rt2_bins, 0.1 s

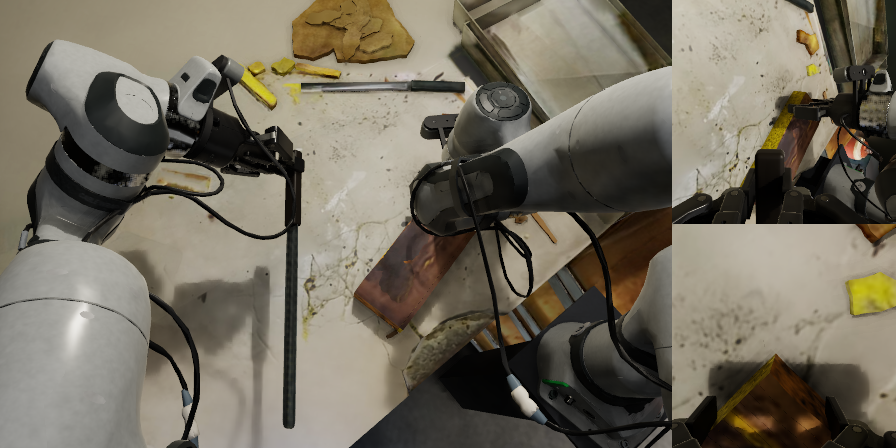R 376 -323 27, 0 0 -100, -54 -84 0, 90. L 526 -82 238, -44 -56 -71, -43 -56 71, 25. Camera 233 58 943, 24 -19 -95, -61 -79 0

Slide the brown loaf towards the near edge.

0 128 127 128 128 128 128 0 128 128 128 128 128 128 254
